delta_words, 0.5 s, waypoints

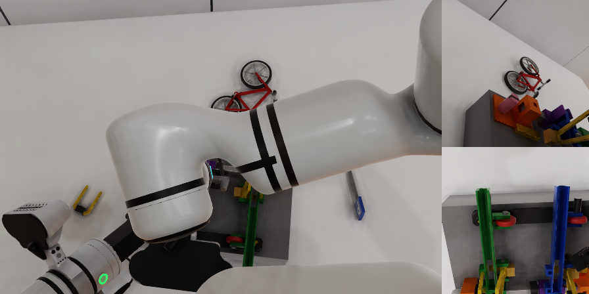R -35 616 247, 2 92 39, -99 -3 12, 17. L -63 668 232, 58 42 70, 72 -67 -20, 5. Camera 753, 0 91 43, 100 0 0

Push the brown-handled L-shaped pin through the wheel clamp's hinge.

R left 1 up 16 near 5 tipaway 0 close 1 L right 1 up 1 away 3 tipaway 0 close 5
